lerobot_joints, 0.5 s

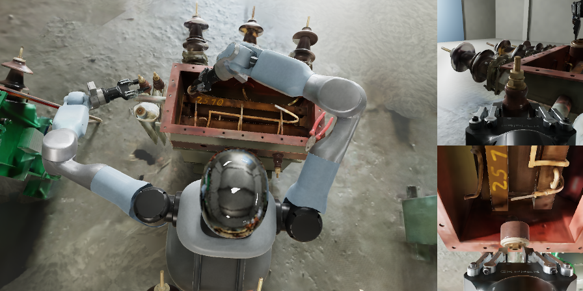R joints -120 -76 87 82 -85 23 36, 504 167 733, 1 64 -77, -100 4 2, 24. L joints 155 23 -87 -53 -100 -30 71, 562 396 637, 51 -83 -23, -85 -52 1, 41. Camera -42 33 1701, 30 1 -95, 7 -100 2
{"right_j1.pos": -120.0, "right_j2.pos": -76.0, "right_j3.pos": 86.8, "right_j4.pos": 81.9, "right_j5.pos": -85.3, "right_j6.pos": 22.8, "right_j7.pos": 36.0, "right_grip.pos": 23, "left_j1.pos": 154.5, "left_j2.pos": 22.8, "left_j3.pos": -86.6, "left_j4.pos": -53.0, "left_j5.pos": -100.1, "left_j6.pos": -29.5, "left_j7.pos": 71.2, "left_grip.pos": 39}

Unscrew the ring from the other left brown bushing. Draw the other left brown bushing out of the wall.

{"right_j1.pos": -121.5, "right_j2.pos": -75.7, "right_j3.pos": 89.3, "right_j4.pos": 80.7, "right_j5.pos": -88.5, "right_j6.pos": 24.1, "right_j7.pos": 37.0, "right_grip.pos": 0, "left_j1.pos": 154.9, "left_j2.pos": 23.3, "left_j3.pos": -86.7, "left_j4.pos": -52.2, "left_j5.pos": -100.9, "left_j6.pos": -30.1, "left_j7.pos": 71.9, "left_grip.pos": 0}
